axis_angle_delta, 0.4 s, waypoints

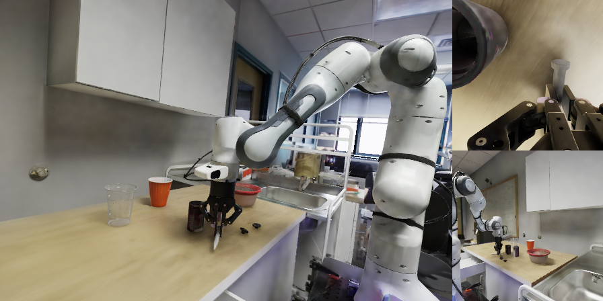R 436 198 177, 1 -1 -100, -87 -50 0, 13. Camera 85 741 464, 54 -84 -6, -83 -54 9

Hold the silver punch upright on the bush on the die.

position: 2.8 -4.1 10.0; rotation: -0.87 -0.49 0.00 27.9; gripper: 0.0
